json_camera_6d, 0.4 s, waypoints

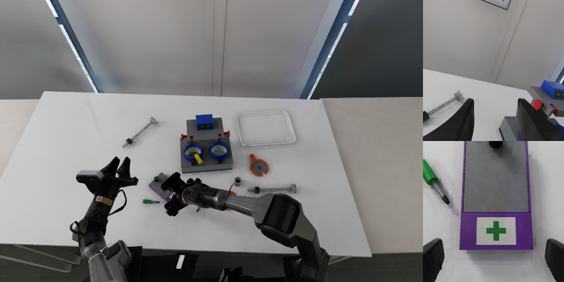R -126 210 950, -41 22 89, 63 -64 45, 92. L -283 62 793, 19 -80 57, 94 -1 -33, 40. Camera 960, 1 -55 -84
{"right": {"position": [-0.126, 0.210, 0.950], "rotation": [-0.660, -0.741, -0.125, 0.630, -0.636, 0.445], "gripper": 0.092}, "left": {"position": [-0.283, 0.062, 0.793], "rotation": [-0.275, -0.597, -0.753, 0.943, -0.015, -0.332], "gripper": 0.040}}

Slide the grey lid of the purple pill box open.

{"right": {"position": [-0.127, 0.208, 0.951], "rotation": [-0.670, -0.733, -0.119, 0.630, -0.647, 0.430], "gripper": 0.092}, "left": {"position": [-0.390, 0.084, 0.813], "rotation": [-0.030, -0.670, -0.742, 0.986, -0.142, 0.089], "gripper": 0.039}}
